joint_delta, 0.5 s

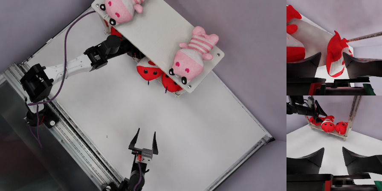R joints 23 69 25 42 -13 0, 337 -122 203, 81 58 -3, 59 -81 0, 67. L joints -9 119 84 14 7 -48, 586 170 163, 90 -25 -35, 9 -68 73, 83. Camera 394 -41 1191, 4 5 -100, 75 -66 0

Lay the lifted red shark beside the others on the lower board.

R500498500499499500501 L504462473483520502501
